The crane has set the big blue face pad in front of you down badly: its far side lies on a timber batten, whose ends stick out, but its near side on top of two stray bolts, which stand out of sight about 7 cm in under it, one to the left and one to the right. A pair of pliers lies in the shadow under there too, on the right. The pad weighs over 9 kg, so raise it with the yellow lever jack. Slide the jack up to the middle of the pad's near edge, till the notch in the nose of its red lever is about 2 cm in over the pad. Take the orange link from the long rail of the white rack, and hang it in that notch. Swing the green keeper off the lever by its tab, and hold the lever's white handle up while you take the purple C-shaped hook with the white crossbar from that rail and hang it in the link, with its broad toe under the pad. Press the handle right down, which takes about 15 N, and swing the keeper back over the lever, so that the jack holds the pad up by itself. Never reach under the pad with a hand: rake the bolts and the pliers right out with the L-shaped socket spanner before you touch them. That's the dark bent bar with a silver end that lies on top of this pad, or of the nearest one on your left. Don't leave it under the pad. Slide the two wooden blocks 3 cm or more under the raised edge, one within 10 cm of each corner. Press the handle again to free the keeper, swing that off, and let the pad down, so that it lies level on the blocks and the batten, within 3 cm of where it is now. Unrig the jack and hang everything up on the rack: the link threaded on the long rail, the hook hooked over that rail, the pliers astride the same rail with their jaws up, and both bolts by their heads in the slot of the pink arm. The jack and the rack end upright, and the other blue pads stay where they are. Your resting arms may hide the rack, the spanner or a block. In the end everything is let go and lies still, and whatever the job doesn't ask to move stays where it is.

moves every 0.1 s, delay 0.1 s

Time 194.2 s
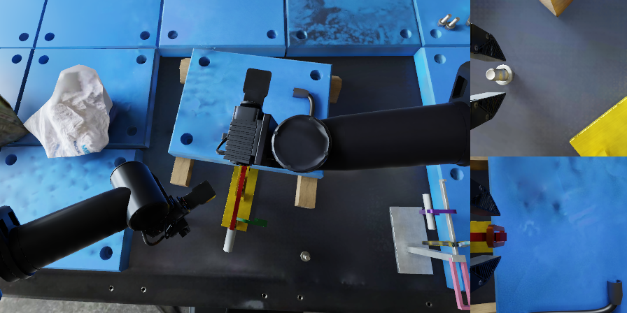C575 R499652297504598521597500478052e575559268 L444697247489599492558500418041e400580229

R501509500
R500503500
hold
hold
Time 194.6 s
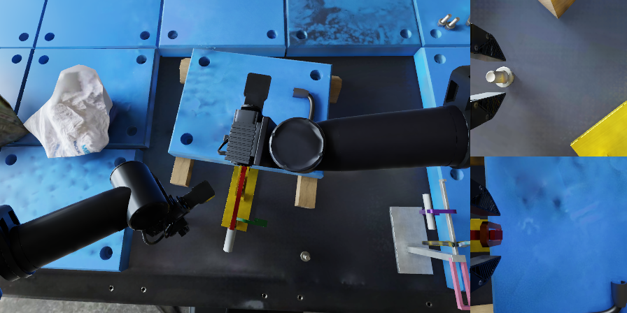C575 R499656298505598520597500478052e574560267 L443697247489599492558500418041e400580229

R500500499500500500460 L500500500500500500460
R500500499500500500460 L500499500500500500460
R500499499500500500460 L500499500500500500470
R500499500500500500470 L500499500500500500487
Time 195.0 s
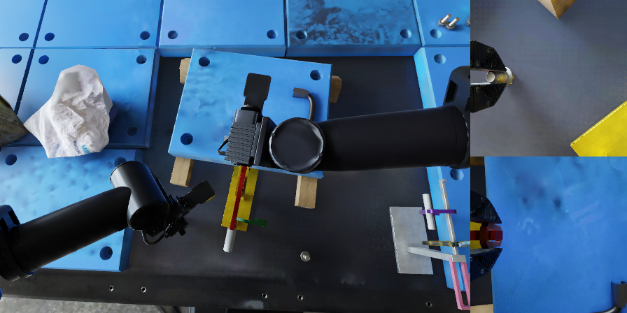C575 R499656297505598520597500478032e574560268 L443697247489599492558500418014e400579229

R500499500500500500470 L500499500500500500486
R500499500500500500470 L500499500500500500486
R501492500e502492505 L500484500e492493505
R501485501e504488507 L499469500e487490503
R503485512 L499463512502502498490
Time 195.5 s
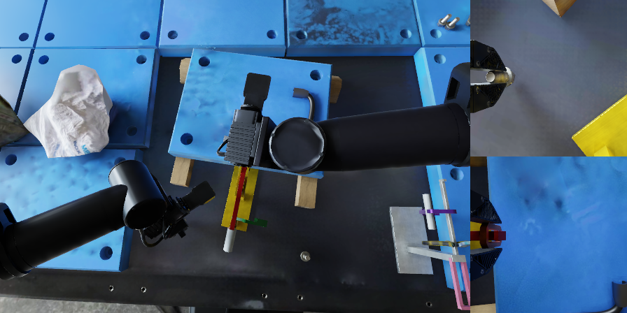C575 R499654297505598520597500478032e574559268 L444693246489599491558499418015e398578230

R506489521 L502463517503503495490
R507492529 L505469528504506489490
R508494533 L507475540505508485490
R524493522 L503478547507509485490
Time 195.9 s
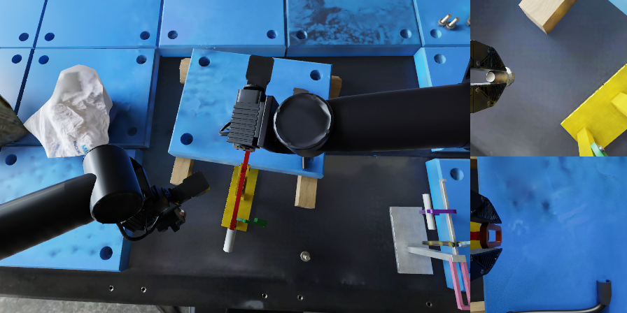C575 R501650306505598520598500478032e578554270 L447678256504600495551494414015e389568233

R539491510 L504479547507509484490
R554494496 L504480545507509484490
R559495489500499500490 L504480545507509485490
R563499485500497500490 L506483543506509485490
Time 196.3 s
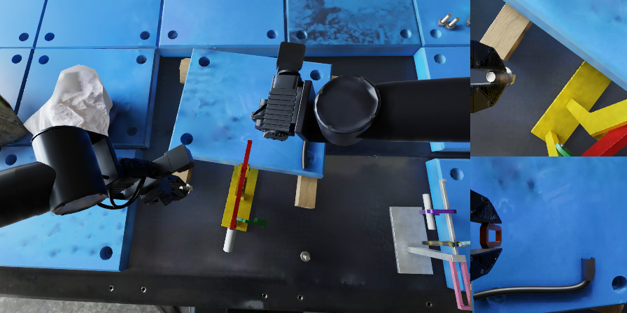C575 R520648306504598520598500479032e591549266 L453670274530595502536491407015e381557236

R563501487500497500490 L510485542506509484490
R563503487500497499490e545488465 L515489539506508484490
R563503488500497499490e540488462 L519492536506508484490
R562505486499497500490 L527494532506508484490
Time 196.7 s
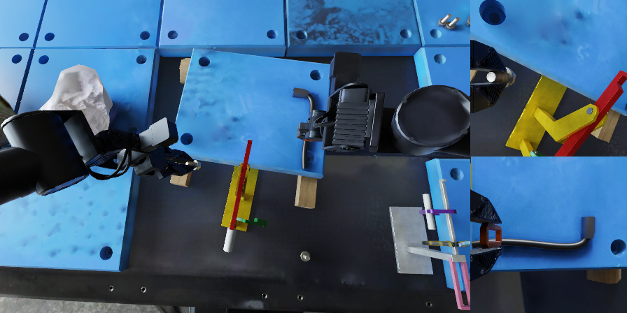C575 R545649301503598521599500485032e609542253 L460664290554584504520492402015e381556238

R563504488500497500490 L531496530506508485490
R564504488500497499490 L535499526505508485490
R564504488500497499490 L537500524505507485490e531531510
R564504488500497499490 L538502521504506487490e534531510
